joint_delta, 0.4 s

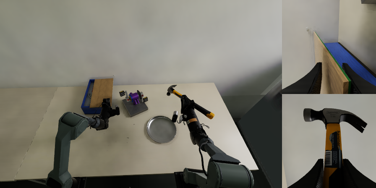R joints -8 74 -21 -17 -48 -80, 359 -308 282, 100 7 1, -1 0 100, 25. L joints -25 129 -56 -30 -56 102, 502 157 93, 97 -2 -24, -24 2 -97, 26. Camera -111 -55 895, 64 -2 -77, -4 -100 0

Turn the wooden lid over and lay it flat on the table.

R500500500500500500475 L500500499505493495474
